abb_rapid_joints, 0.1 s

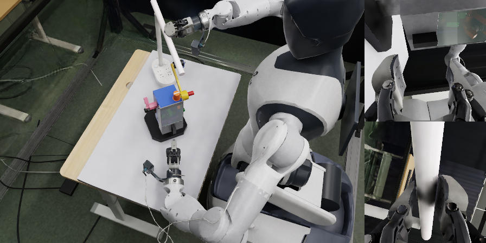R joints -24 -14 20 -118 -110 -14 1, 524 -174 343, 78 61 -16, -2 28 96, 25. L joints 61 -30 -9 -83 -64 -55 -38, 359 180 113, 38 -92 9, -8 6 99, 59. Camera 110 743 1244, 19 -51 -84, -94 -35 0
T_ROB_R: MoveAbsJ [-23.6,-14.0,20.5,-117.6,-110.3,-13.5,1.2], vmax, fine, tool0;
T_ROB_R: g_MoveTo 25.4;
T_ROB_L: MoveAbsJ [61.1,-29.8,-8.9,-82.7,-63.5,-54.7,-37.8], vmax, fine, tool0;
T_ROB_L: g_MoveTo 59.0;

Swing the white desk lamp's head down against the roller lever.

T_ROB_R: MoveAbsJ [-22.6,-14.3,21.9,-117.3,-103.8,-15.7,1.0], vmax, fine, tool0;
T_ROB_R: g_MoveTo 19.1;
T_ROB_L: g_MoveTo 59.7;
